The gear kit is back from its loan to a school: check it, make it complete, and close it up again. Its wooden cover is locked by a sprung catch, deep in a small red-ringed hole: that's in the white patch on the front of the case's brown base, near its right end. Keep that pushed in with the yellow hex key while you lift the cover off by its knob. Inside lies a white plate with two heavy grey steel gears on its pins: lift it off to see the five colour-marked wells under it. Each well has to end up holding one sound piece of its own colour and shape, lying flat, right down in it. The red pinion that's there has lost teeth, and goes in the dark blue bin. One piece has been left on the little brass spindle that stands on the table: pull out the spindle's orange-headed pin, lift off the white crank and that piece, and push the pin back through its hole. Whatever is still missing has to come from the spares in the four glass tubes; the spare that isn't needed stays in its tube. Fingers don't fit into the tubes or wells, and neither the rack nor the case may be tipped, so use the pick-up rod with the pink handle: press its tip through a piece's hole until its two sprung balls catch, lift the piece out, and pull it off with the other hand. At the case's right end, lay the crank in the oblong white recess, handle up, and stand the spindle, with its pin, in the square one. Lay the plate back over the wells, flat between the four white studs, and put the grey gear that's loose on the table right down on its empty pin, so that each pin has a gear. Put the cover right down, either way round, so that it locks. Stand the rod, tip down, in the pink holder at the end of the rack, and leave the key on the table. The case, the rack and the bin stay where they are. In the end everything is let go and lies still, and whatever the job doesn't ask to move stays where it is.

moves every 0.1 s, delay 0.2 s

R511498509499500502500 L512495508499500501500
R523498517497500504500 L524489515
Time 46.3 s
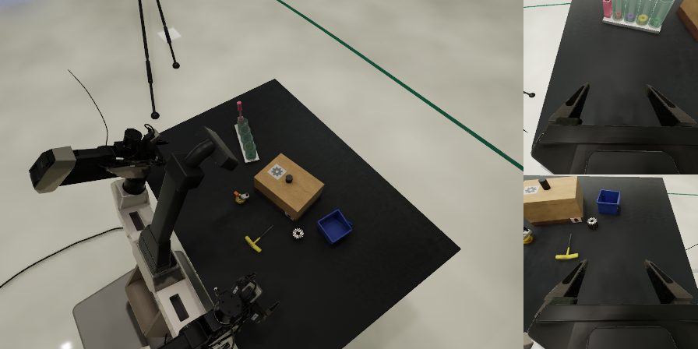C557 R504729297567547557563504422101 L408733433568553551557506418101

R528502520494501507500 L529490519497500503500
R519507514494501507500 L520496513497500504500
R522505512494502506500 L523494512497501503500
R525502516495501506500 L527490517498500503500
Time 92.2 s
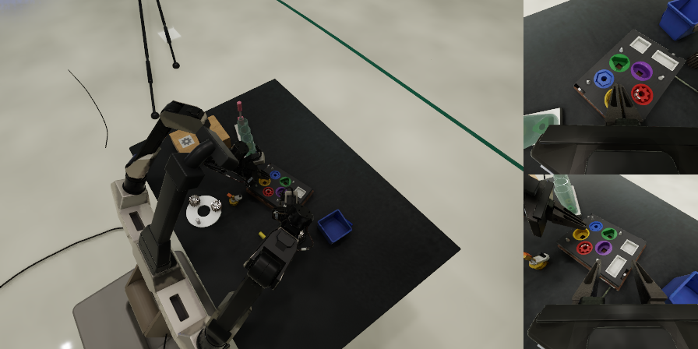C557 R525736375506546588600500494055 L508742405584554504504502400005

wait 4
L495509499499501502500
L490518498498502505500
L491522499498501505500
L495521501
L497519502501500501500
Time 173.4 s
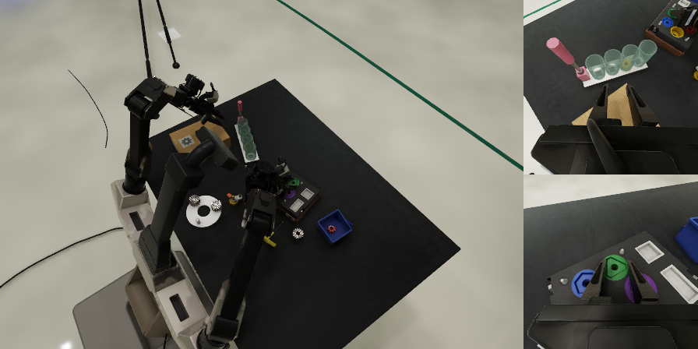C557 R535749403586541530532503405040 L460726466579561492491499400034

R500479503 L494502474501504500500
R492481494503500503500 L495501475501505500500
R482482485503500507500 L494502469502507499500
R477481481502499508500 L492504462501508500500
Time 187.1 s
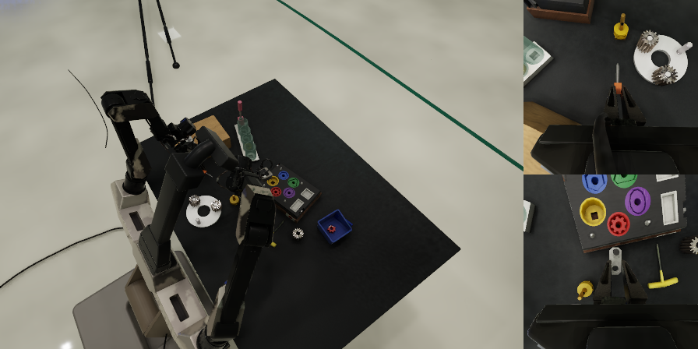C557 R501743383540587529559500419019 L442745412562564455442499419011

R535498492501496500490
R535498492501496500490
R535499492501494500490
R534500492501495499490
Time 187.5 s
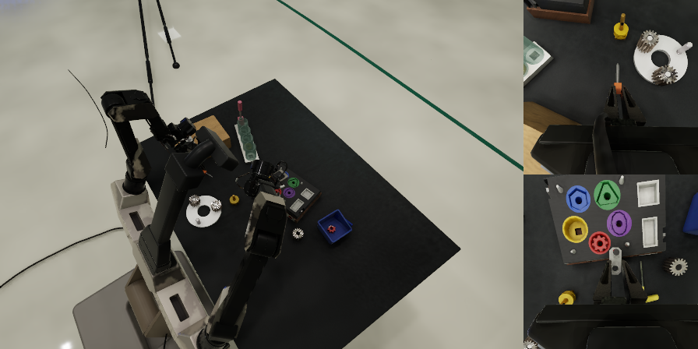C557 R514744381537587533566501425019 L442745412562564455442499419011

R531499493501496499490
R526499495501496500490
R523498496501497499490
R519498498501498499490
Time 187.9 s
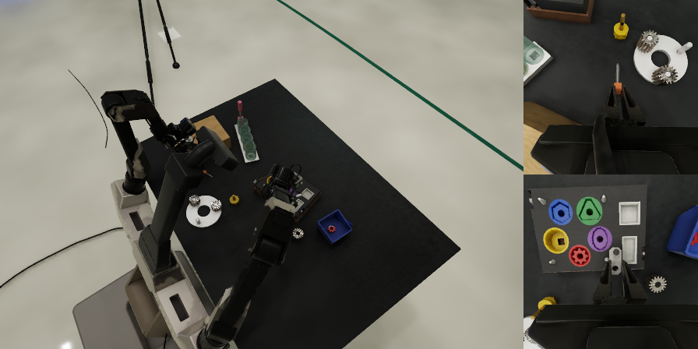C557 R527744378534587537572501431019 L442745412562564455442499419011

R514498499501498500490
R512498499
R507498499
R502502499
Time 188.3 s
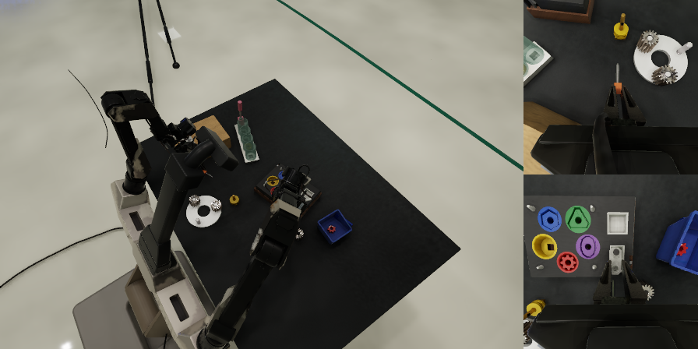C557 R534744377533586539574501433019 L442745412562564455442499419011

R498506500500498500490
R498508499
R498509499499499500490
R498508499
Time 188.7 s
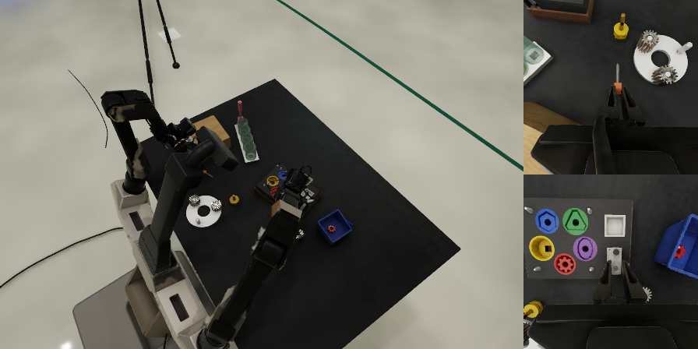C557 R535745377533586539575501434019 L442745412562564455442499419011

R499505500
R499504499
R499502500
hold
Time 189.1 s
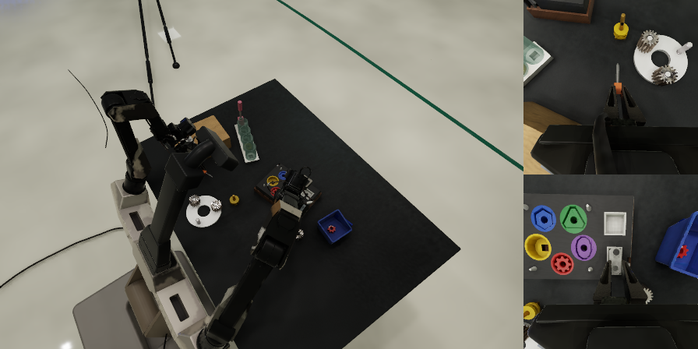C557 R535746377533586539575501434019 L442745412562564455442499419011

hold
R498504499
R497507498
R497508497
R498505498
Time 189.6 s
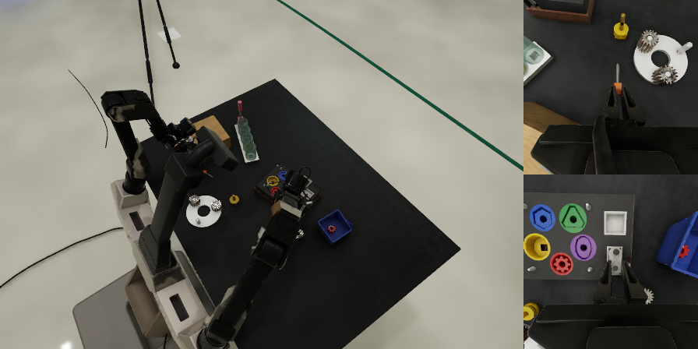C557 R535747377533586539575501434019 L442745412562564455442499419011

R499504499
R500504500
R500504499
R500504499
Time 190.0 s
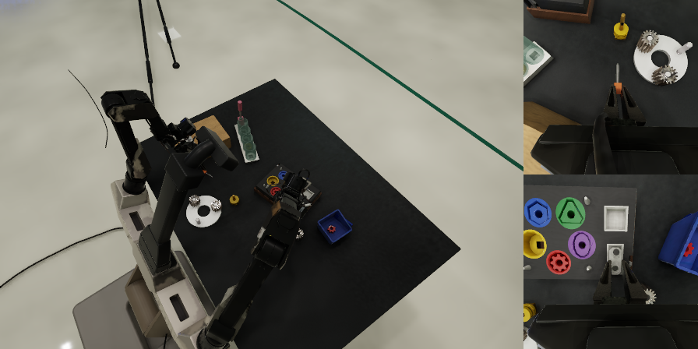C557 R534749376533586539575501434019 L442745412562564455442499419011

R500503500
R499503500
R499503500
R499503500
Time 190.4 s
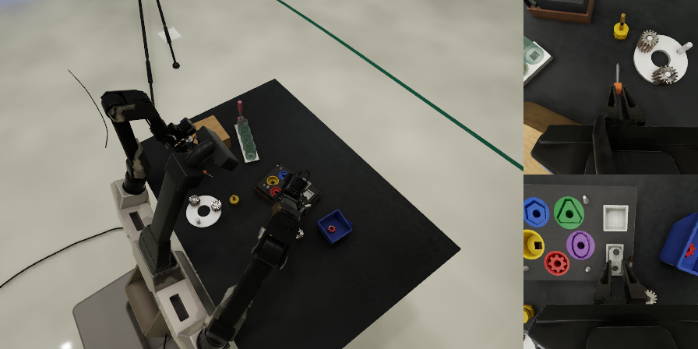C557 R534750376533586540575501434019 L442745412562564455442499419011

R499503500
R499503500
R499503499
R499503499
R499503500
R499503499
R499502499
R499502500
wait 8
R499500499
R498499499500501500490
R498499499
R498499499
R498499499
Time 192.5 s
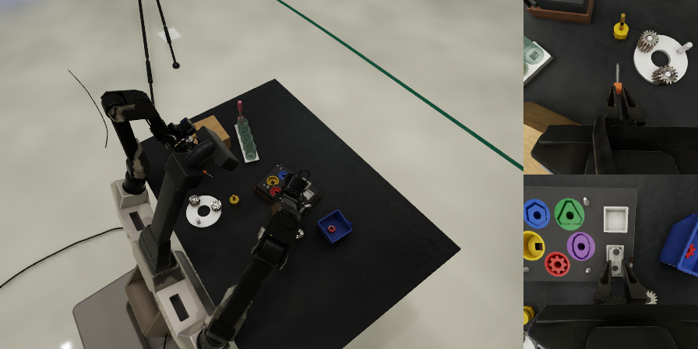C557 R534750376534585540575501434019 L442745412562564455442499419011

R499499498
R499500498
hold
hold
hold
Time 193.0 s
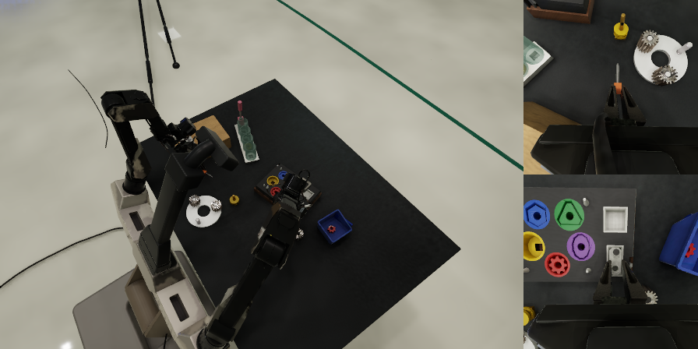C557 R534750376534585540575501433019 L442745412562564455442499419011

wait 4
R500499500500500500514
R500499500500500501512
R501499500500500500509
R503499501
R502499501
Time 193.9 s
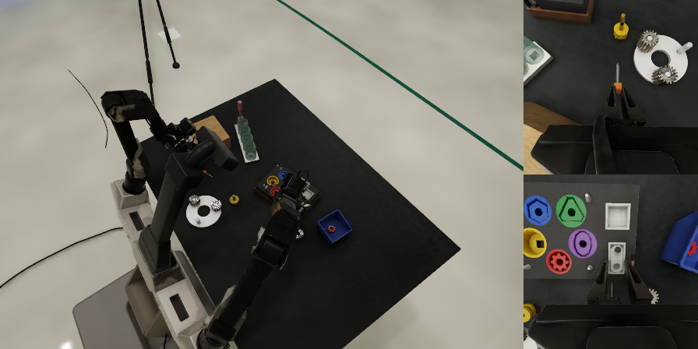C557 R533750376533586539575501434030 L442745412562564455442499419011

R502499501
R502499501
R502499501
R502486501
R502473501
R487472506503496499525
R473475511507491498525
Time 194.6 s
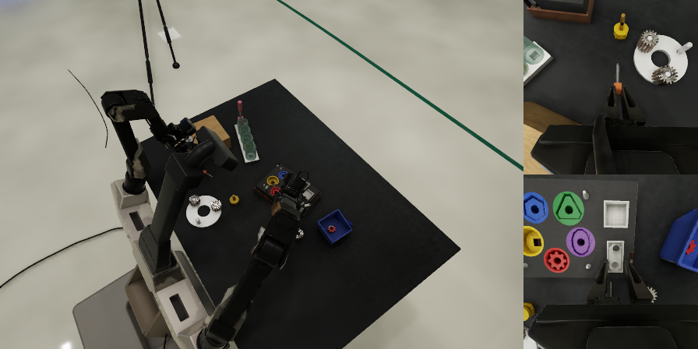C557 R533749375533587537575500434030 L442745412562564455442499419011

R462481511506488498513
R477487506504493499500
R477486507505493499500
R472485508506492498500
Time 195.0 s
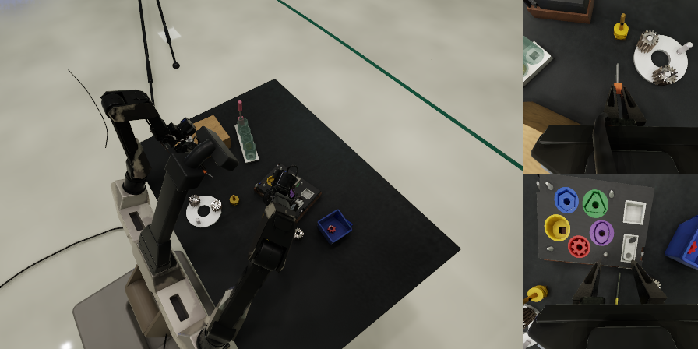C557 R524743377530585543582501442054 L442745412562564455442499419011

R462483510506489499500
R477486507505493500500
R477486507505494499500
R471485508506492498500
